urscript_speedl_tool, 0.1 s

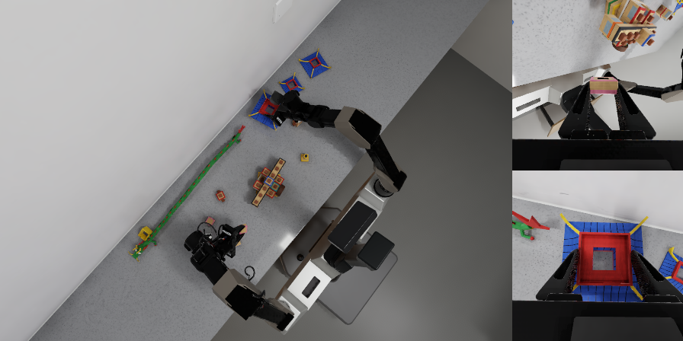R 57 1197 472, -66 64 38, 50 0 87, 71. L -56 1133 -31, 58 65 49, 6 -63 77, 31. Camera 1303, 0 99 17, 100 0 0

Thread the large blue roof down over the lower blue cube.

speedl(in_tool([0.047, -0.064, -0.118, 0.04, -0.08, 0.05]), a=5) # right
rq_move(177) # right
speedl(in_tool([0.000, 0.000, 0.000, 0.00, 0.00, 0.00]), a=5) # left
rq_move(255) # left
